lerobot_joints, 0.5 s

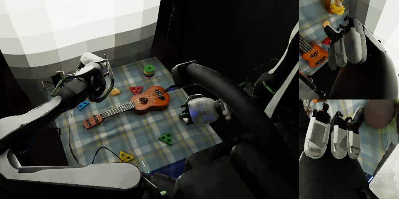R joints -71 -46 49 -28 51 -111, 355 -211 15, 36 -7 -93, -19 -98 0, 50, tips 40 113 71, 45 41 84, 26 79 3, 39 82 -12, 57 74 -22. L joints 7 -64 54 62 37 17, 490 120 135, 0 0 -100, 92 -38 0, 55, tips 21 -112 82, 23 -36 89, 19 -76 14, 35 -75 4, 52 -75 -7. Camera -245 248 857, 62 -29 -73, -42 -91 0
{"right_j1.pos": -71.4, "right_j2.pos": -46.1, "right_j3.pos": 48.6, "right_j4.pos": -27.9, "right_j5.pos": 50.7, "right_j6.pos": -110.5, "right_grip.pos": 54, "right_thumb_x.pos": 40.0, "right_thumb_y.pos": 113.0, "right_thumb_z.pos": 71.5, "right_index_x.pos": 44.5, "right_index_y.pos": 41.5, "right_index_z.pos": 84.4, "right_middle_x.pos": 25.9, "right_middle_y.pos": 79.4, "right_middle_z.pos": 3.4, "right_ring_x.pos": 39.1, "right_ring_y.pos": 81.9, "right_ring_z.pos": -12.1, "right_little_x.pos": 56.6, "right_little_y.pos": 73.6, "right_little_z.pos": -21.7, "left_j1.pos": 6.8, "left_j2.pos": -63.6, "left_j3.pos": 54.3, "left_j4.pos": 62.4, "left_j5.pos": 37.3, "left_j6.pos": 16.9, "left_grip.pos": 58, "left_thumb_x.pos": 21.4, "left_thumb_y.pos": -112.2, "left_thumb_z.pos": 82.4, "left_index_x.pos": 22.5, "left_index_y.pos": -35.7, "left_index_z.pos": 89.0, "left_middle_x.pos": 18.7, "left_middle_y.pos": -76.0, "left_middle_z.pos": 14.2, "left_ring_x.pos": 35.1, "left_ring_y.pos": -75.4, "left_ring_z.pos": 3.6, "left_little_x.pos": 51.8, "left_little_y.pos": -74.9, "left_little_z.pos": -6.9}

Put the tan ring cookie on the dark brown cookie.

{"right_j1.pos": -68.7, "right_j2.pos": -40.5, "right_j3.pos": 44.7, "right_j4.pos": -30.8, "right_j5.pos": 48.8, "right_j6.pos": -106.3, "right_grip.pos": 65, "right_thumb_x.pos": 39.9, "right_thumb_y.pos": 114.0, "right_thumb_z.pos": 71.6, "right_index_x.pos": 44.4, "right_index_y.pos": 39.4, "right_index_z.pos": 84.9, "right_middle_x.pos": 25.9, "right_middle_y.pos": 79.4, "right_middle_z.pos": 3.4, "right_ring_x.pos": 39.1, "right_ring_y.pos": 81.9, "right_ring_z.pos": -12.1, "right_little_x.pos": 56.6, "right_little_y.pos": 73.6, "right_little_z.pos": -21.7, "left_j1.pos": 6.8, "left_j2.pos": -63.6, "left_j3.pos": 54.3, "left_j4.pos": 62.4, "left_j5.pos": 37.3, "left_j6.pos": 16.9, "left_grip.pos": 55, "left_thumb_x.pos": 21.4, "left_thumb_y.pos": -112.4, "left_thumb_z.pos": 82.4, "left_index_x.pos": 22.5, "left_index_y.pos": -35.2, "left_index_z.pos": 89.1, "left_middle_x.pos": 18.7, "left_middle_y.pos": -76.0, "left_middle_z.pos": 14.2, "left_ring_x.pos": 35.1, "left_ring_y.pos": -75.4, "left_ring_z.pos": 3.6, "left_little_x.pos": 51.8, "left_little_y.pos": -74.9, "left_little_z.pos": -6.9}
